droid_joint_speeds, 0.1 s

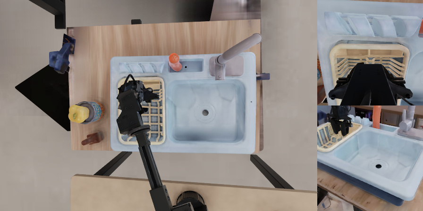R joints 20 18 -3 -1 73 19, 346 128 49, 1 1 -100, 2 -100 -1, 24. Camera 349 -6 739, -4 13 -99, -2 -99 -13

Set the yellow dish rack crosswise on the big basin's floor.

[0.01, -0.02, -0.10, 0.00, 0.11, 0.04, 1.00]
